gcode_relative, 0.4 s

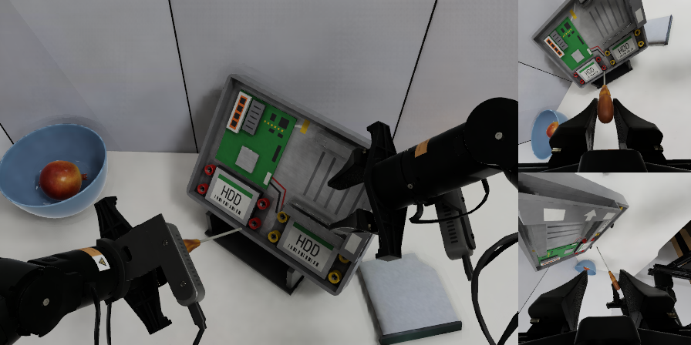R 357 -56 279, 16 58 -80, -98 -1 -21, 52. L 306 163 232, 59 -34 -73, -78 -48 -40, 24. Camera 28 19 774, 61 5 -79, 6 -100 -2

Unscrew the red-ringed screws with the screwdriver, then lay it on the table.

T2 G91 G1 X6.0 Y-0.9 Z-9.0 A6.0 B-4.9 C-8.6 S0.0
